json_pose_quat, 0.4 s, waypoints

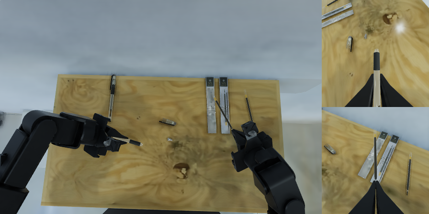R 462 -183 81, 67 32 -67, 44 -90 2, 1. L 441 118 61, -5 -71 -70, -94 26 -20, 10. Camera 364 10 816, 22 1 -98, 2 -100 0
{"right": {"position": [0.462, -0.183, 0.081], "rotation": [0.084, -0.890, -0.213, -0.395], "gripper": 0.001}, "left": {"position": [0.441, 0.118, 0.061], "rotation": [0.242, 0.526, -0.758, 0.301], "gripper": 0.010}}

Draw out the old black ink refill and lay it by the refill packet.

{"right": {"position": [0.477, -0.218, 0.055], "rotation": [0.029, -0.909, -0.079, -0.408], "gripper": 0.000}, "left": {"position": [0.445, 0.115, 0.036], "rotation": [0.287, 0.559, -0.740, 0.240], "gripper": 0.000}}
